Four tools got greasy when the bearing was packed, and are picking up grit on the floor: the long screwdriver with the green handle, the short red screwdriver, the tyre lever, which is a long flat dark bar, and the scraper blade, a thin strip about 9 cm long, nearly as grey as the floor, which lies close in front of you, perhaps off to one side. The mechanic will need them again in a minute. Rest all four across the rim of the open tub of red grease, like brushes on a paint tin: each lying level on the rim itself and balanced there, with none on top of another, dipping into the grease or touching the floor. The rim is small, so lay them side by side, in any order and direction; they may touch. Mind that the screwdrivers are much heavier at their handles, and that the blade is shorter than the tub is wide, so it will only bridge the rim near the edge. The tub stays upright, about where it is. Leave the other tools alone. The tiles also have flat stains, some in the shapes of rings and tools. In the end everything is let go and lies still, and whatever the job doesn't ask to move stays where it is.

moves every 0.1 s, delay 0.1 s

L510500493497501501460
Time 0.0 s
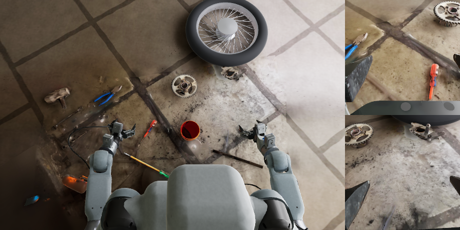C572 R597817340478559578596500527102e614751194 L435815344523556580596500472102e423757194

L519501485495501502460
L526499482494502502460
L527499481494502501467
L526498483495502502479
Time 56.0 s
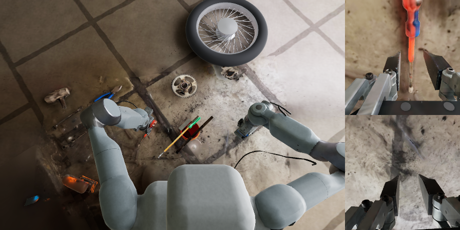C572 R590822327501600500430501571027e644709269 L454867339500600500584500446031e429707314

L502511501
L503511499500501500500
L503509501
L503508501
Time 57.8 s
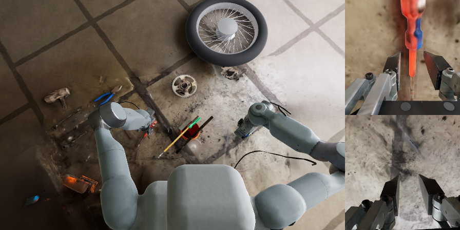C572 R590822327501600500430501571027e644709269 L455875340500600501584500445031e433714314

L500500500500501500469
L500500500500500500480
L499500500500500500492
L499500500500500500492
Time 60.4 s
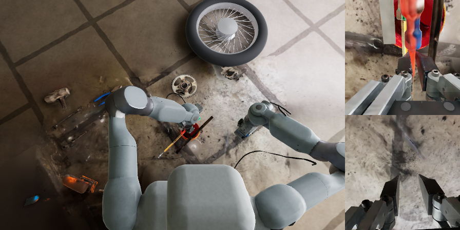C572 R590822327501600500430501571027e644709269 L515836333500600500570500428009e454693322

L508502501
L509502499
L508502499
L507502500501501500492
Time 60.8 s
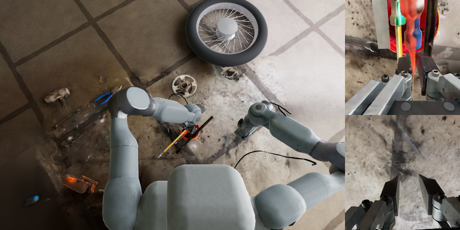C572 R590822327501600500430501571027e644709269 L518837333500600500570500428009e456695322

L508502499e501509499
L508502499e500510499
L505501499
L501500501
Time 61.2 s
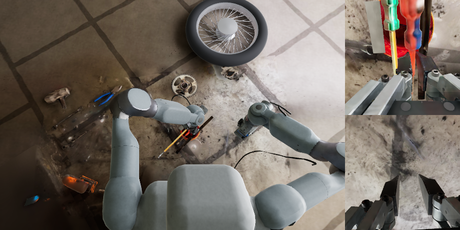C572 R590822327501600500430501571027e644709269 L520838332500600501569500428009e457698322

hold
hold
L501509501
L501516501
L500518499
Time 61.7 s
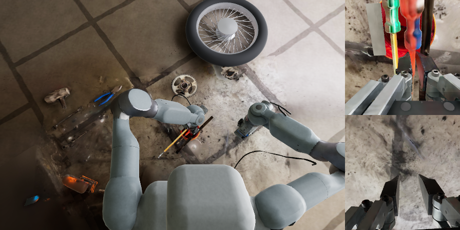C572 R590822327501600500430501571027e644709269 L521840333500600501569500428009e457699322

L499511500
L499509500
L500509500e498512498
L499510499e497513498
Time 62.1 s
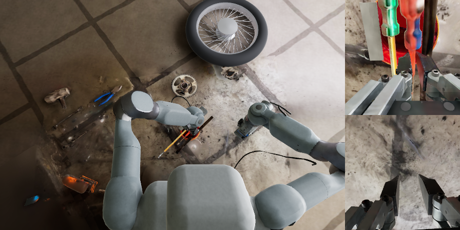C572 R590822327501600500430501571027e644709269 L521845333500600501569501428009e458703321

L500508499
L501507501
L501505501
L501505500
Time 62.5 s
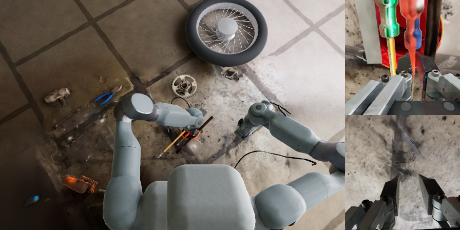C572 R590822327501600500430501571027e644709269 L520848333500600501569501428009e458707320

L500506500
L500504499
hold
hold
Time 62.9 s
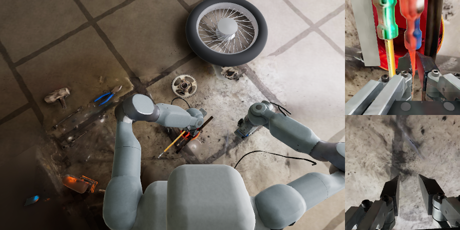C572 R590822327501600500430501571027e644709269 L521850333500600501569500428009e458708320

hold
L500500500500500500514
L499500500500500500510
L499500500500500500507
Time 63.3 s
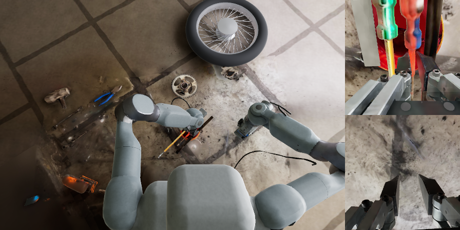C572 R590822327501600500430501571027e644709269 L521850333500600501569500428014e459708320

hold
hold
hold
L500478500
L500456500
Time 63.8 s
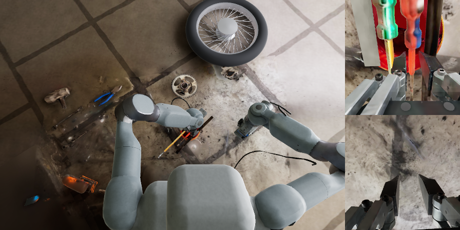C572 R590822327501600500430501571027e644709269 L520849332500600501569500428018e458707320

L503466503
L503488501
L500500497
hold
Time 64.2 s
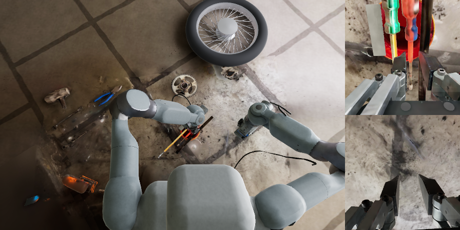C572 R590822327501600500430501571027e644709269 L521839333501600501569500428018e455699321

L493481512499500500540
L487462525499500500540
L487451538502500500540
L489451534501500499540
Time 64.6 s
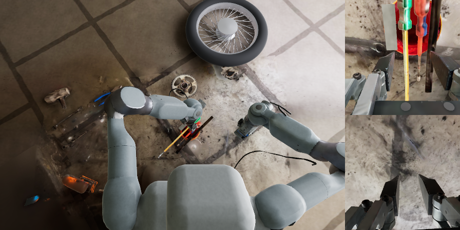C572 R590822327501600500430501571027e644709269 L516830339500600500569500428053e452693322

L495471518500500499540
L495490510502500501529
L499502497500500501514
hold
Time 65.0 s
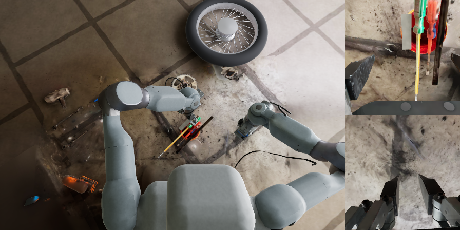C572 R590822327501600500430501571027e644709269 L514820346501600501569500428099e451682321

hold
hold
hold
hold
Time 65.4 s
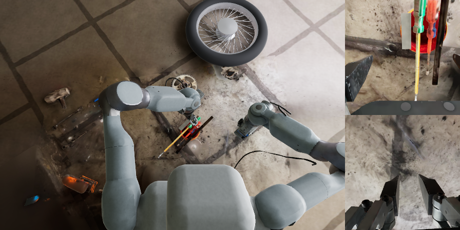C572 R590822327501600500430501571027e644709269 L514820345500600501569500428101e451682321

hold
hold
hold
hold
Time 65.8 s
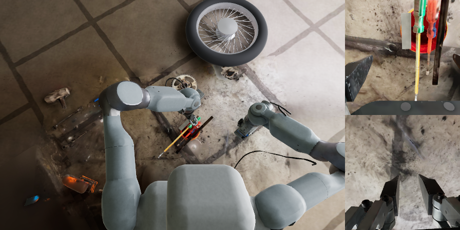C572 R590822327501600500430501571027e644709269 L514820345500600501569500428101e452682321

hold
hold
hold
hold
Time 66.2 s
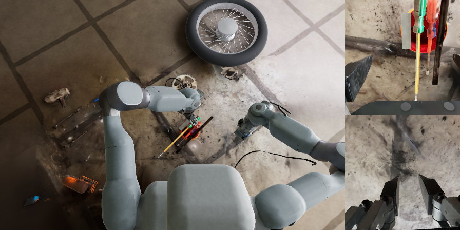C572 R590822327501600500430501571027e644709269 L514820345500600501569500428101e452682321

done
